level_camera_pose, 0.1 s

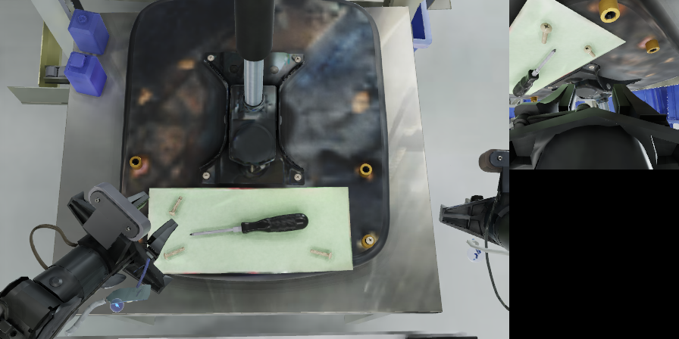R 323 796 196, 6 90 44, -99 2 10, 23. L -140 782 181, 46 63 63, -73 -15 67, 38. Camera 919, 0 95 30, 100 0 0
R581699299506590544401502510023 L465695295546563563427485567038

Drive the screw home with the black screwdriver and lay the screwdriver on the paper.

R580698301505587548401500511024 L476693296548572550438486578038
